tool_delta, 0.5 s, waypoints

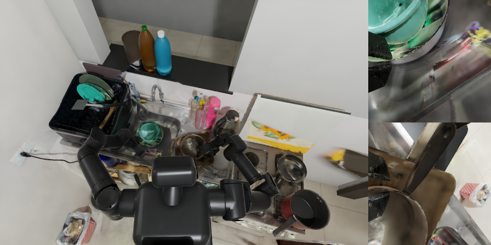R 121 1259 449, -47 87 -16, -50 -12 86, 21. L -312 1397 622, 13 92 36, -73 33 -60, 9. Camera 1323, 1 87 49, 100 -2 0

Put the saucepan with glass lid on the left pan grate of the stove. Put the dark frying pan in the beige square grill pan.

R504501496500499499479 L507486474500500500491
